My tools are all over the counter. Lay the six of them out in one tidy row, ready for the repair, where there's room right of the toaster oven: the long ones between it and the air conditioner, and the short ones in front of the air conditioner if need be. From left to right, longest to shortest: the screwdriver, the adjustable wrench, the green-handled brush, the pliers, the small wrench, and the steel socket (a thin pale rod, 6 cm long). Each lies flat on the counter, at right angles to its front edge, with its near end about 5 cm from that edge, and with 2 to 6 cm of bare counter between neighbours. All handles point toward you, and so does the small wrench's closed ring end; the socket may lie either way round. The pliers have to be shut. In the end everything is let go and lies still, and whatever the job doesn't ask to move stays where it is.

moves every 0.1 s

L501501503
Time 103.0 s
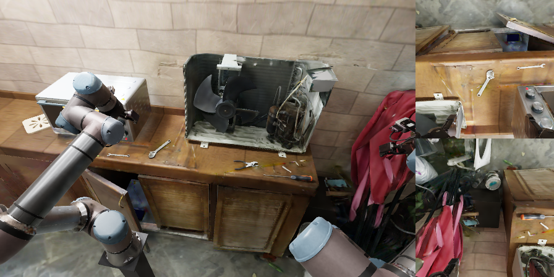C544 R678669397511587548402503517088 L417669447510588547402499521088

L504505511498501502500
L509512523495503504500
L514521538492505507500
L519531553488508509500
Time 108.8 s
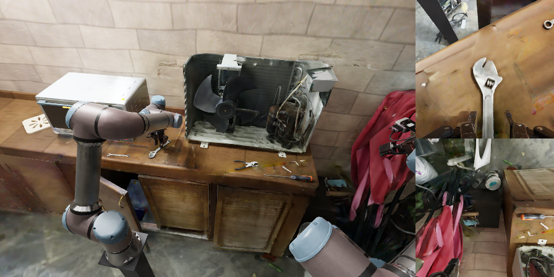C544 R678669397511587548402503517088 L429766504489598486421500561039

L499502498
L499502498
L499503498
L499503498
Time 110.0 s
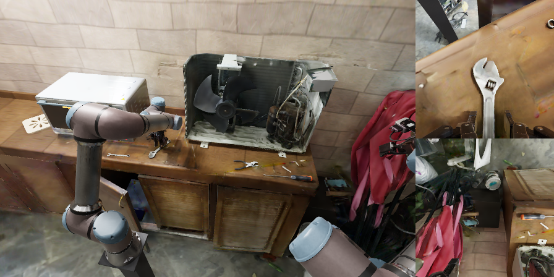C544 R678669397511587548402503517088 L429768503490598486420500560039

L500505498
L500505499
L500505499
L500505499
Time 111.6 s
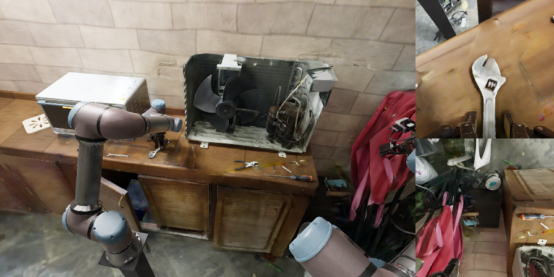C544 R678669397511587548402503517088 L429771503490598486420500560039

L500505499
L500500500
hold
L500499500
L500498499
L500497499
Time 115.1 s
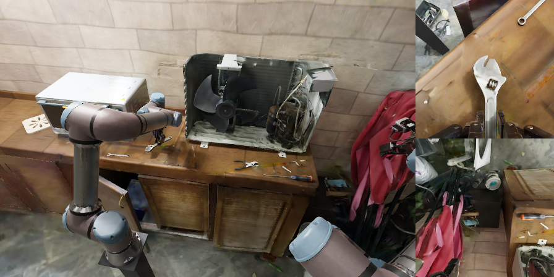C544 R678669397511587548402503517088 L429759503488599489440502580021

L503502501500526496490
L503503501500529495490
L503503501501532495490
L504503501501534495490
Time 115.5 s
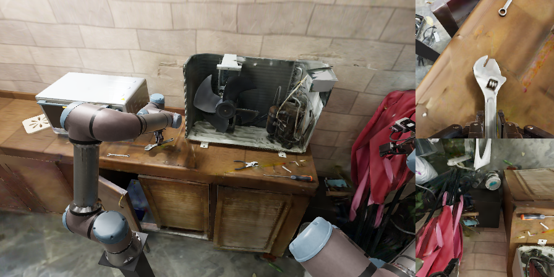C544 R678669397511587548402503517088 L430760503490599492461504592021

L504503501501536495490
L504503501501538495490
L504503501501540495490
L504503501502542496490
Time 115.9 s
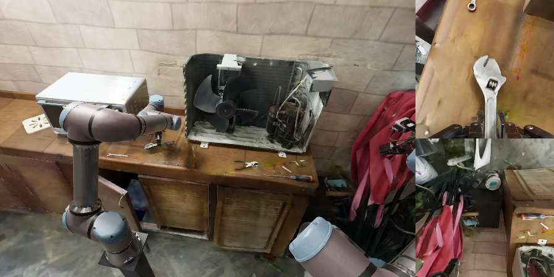C544 R678669397511587548402503517088 L431761504492600495491504600021

L504503501502544496490
L504503501502545496490
L504503501503546497490
L504503501503546497490
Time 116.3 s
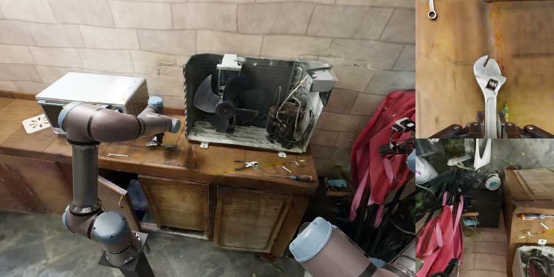C544 R678669397511587548402503517088 L431762504494600499523502597021

L504502501503546498490
L504502500503546498490
L504502500504546499490
L504501500504546500490
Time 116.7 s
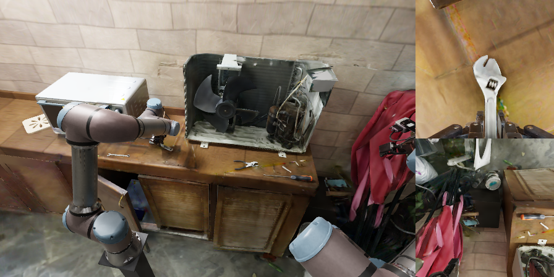C544 R678669397511587548402503517088 L432763504497600504562499578021

L504501500504545500490
L504501500504544501490
L504501500505543501490
L504501500505542501490
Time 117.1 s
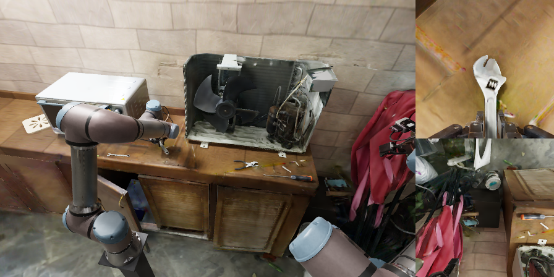C544 R678669397511587548402503517088 L433763504499600508587497550021

L503500500505540501490
L503500500505538502490
L503500500504536502490
L502499500504533502490
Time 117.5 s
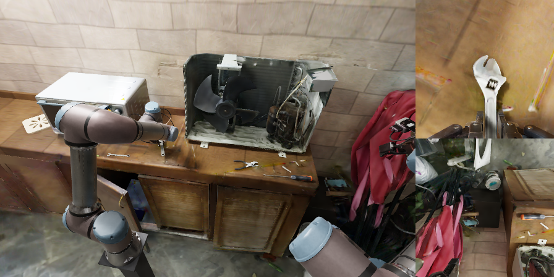C544 R678669397511587548402503517088 L434764505501599512598497520021

L502499500504531502490
L502499499504528502490
L502499499504525502490
L501499499503522502490
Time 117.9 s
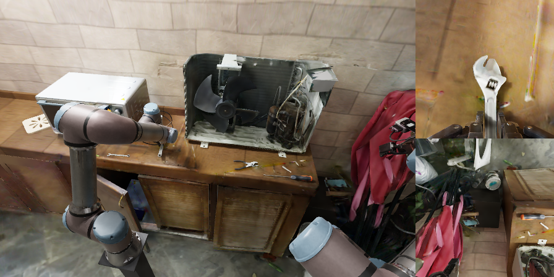C544 R678669397511587548402503517088 L434764505502599515600498495021

L501499499503518502490
L501499500502514502490
L501499500502510501490
L501499500501506501490
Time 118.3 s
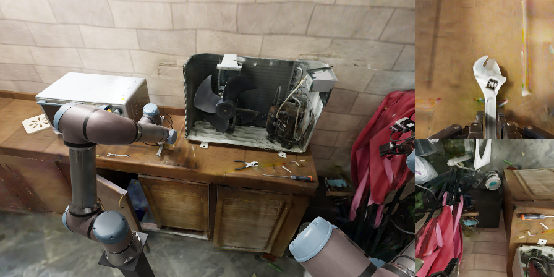C544 R678669397511587548402503517088 L435764505503599516599500483021

L501499500501504500490
L500499499
L500499499
hold
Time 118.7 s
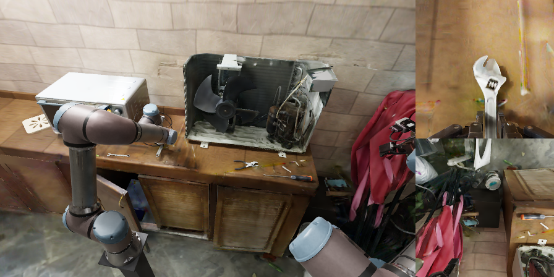C544 R678669397511587548402503517088 L435763504503598517598500480021

hold
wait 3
L500506501
L501511502
L501516502
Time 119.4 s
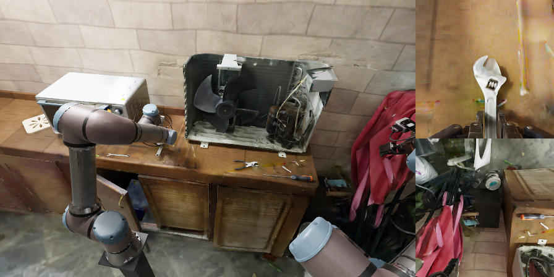C544 R678669397511587548402503517088 L435764505504598518598500480021

L501520501
L501519500
L501517500
L501514500
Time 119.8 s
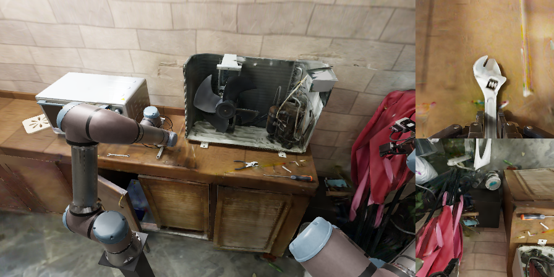C544 R678669397511587548402503517088 L435767505504598518598500480021

L500512500
L500508500499501501514
L500506499499501501514
L500504499500501501514
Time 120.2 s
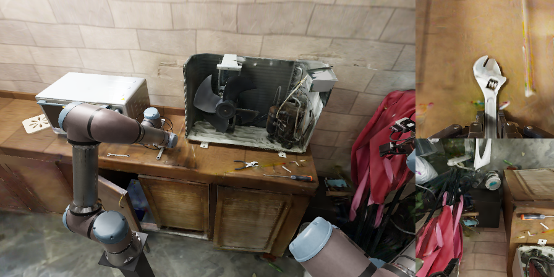C544 R678669397511587548402503517088 L435770505504598517598500480021

L500503500500501500514
L501503500500500500507
L501503499
L501503499
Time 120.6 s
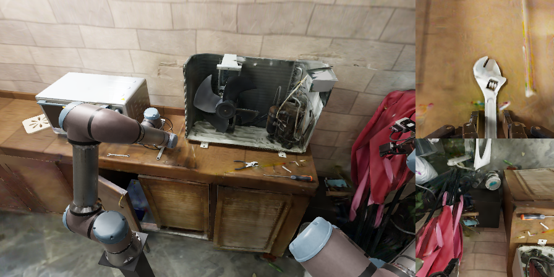C544 R678669397511587548402503517088 L435770505504598518598500479035

L501502499
hold
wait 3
L500491500
L500482500
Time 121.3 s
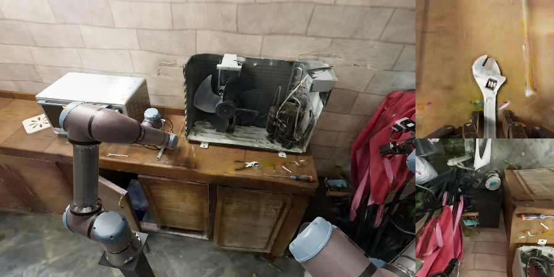C544 R678669397511587548402503517088 L435770504504598517598500480035

L511465492500500500513
L523450485500500500513
L537442474500500500513
L547439467500500500513
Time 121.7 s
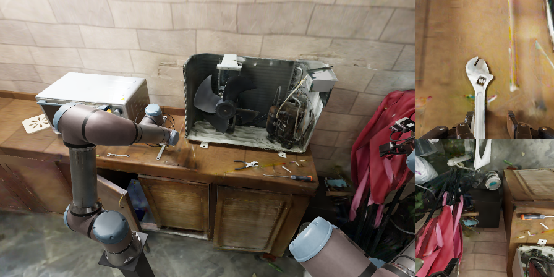C544 R678669397511587548402503517088 L440760501504599517598500480048

L554439460
L543454468
L545454466
L547454465
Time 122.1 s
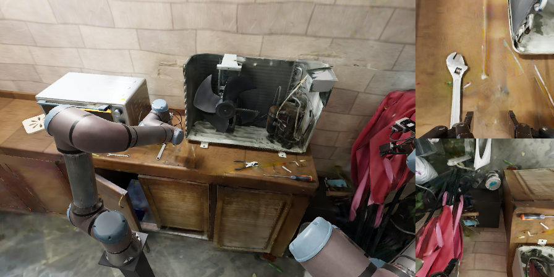C544 R678669397511587548402503517088 L452748492504599517598500480048

L553451461
L558447457
L545459466
L547457465
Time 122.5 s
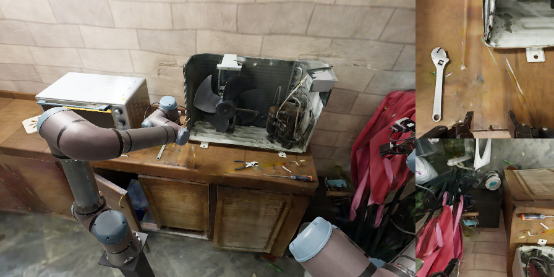C544 R678669397511587548402503517088 L463738483504599516598500480048

L544460468
L544460468
L533469476
L522479484
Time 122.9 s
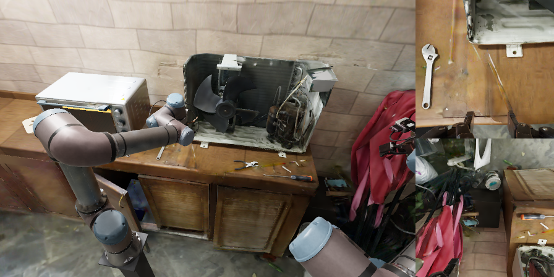C544 R678669397511587548402503517088 L473729475504599516598500480048

L512487491
L506493496
L503495499
L501496500
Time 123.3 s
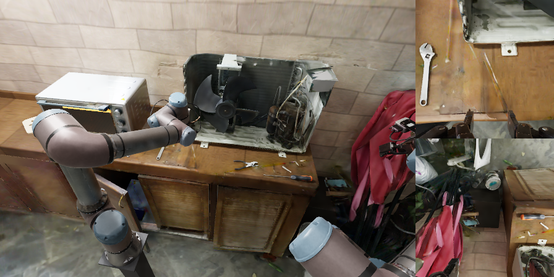C544 R678669397511587548402503517088 L476727473504599516598500480048

L500497500
hold
hold
hold
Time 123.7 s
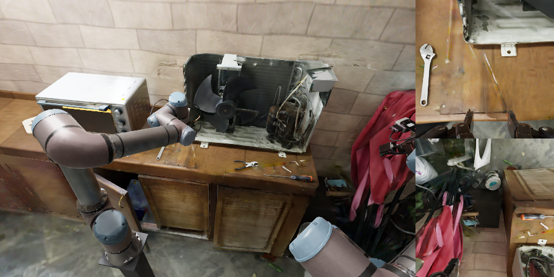C544 R678669397511587548402503517088 L476726473504599517598500480048

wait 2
L501501501
L507500503500499500500
L515499506500496499500
L526498509500493497500
L538497512499490496500
L549497515498487494500
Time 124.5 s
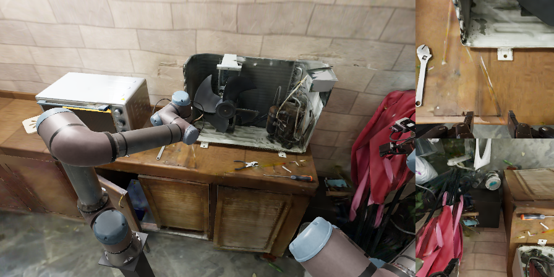C544 R678669397511587548402503517088 L481725475505598517599498485048

L561496518498484493500
L572497519497481492500
L582498520497478491500
L591499519496476491500
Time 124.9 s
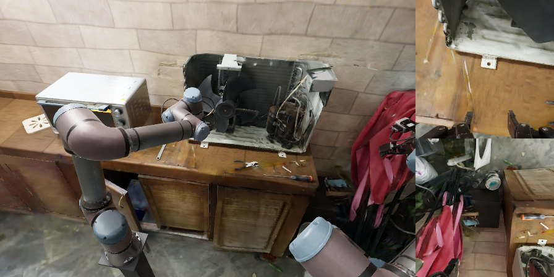C544 R678669397511587548402503517088 L497724479509598516600491500048

L600501518495473490500
L607504516494472489500
L613507512493470489500
L618510508492469489500
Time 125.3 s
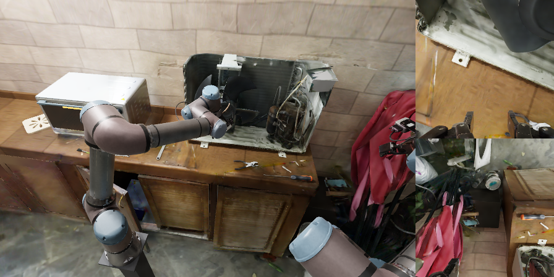C544 R678669397511587548402503517088 L523724482514598514596483523048

L622513504491468489500
L625517498490467489500
L626520493489467489500
L626524487488467489500
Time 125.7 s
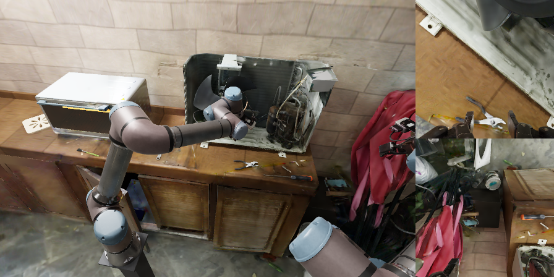C544 R678669397511587548402503517088 L548727482519598511586478547048

L625527481488467490500
L622530476487467490500
L618533470486468491500
L613535466486468492500
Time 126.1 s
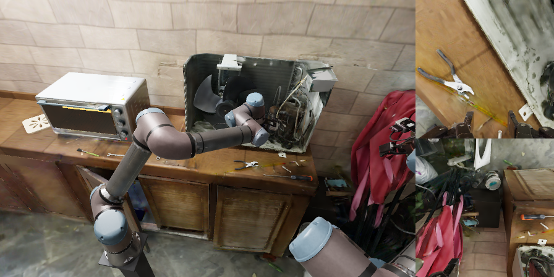C544 R678669397511587548402503517088 L581733476525597507565478573048

L607537462486469493500
L601537459486471493500
L593538457486472494500
L585537456486474495500
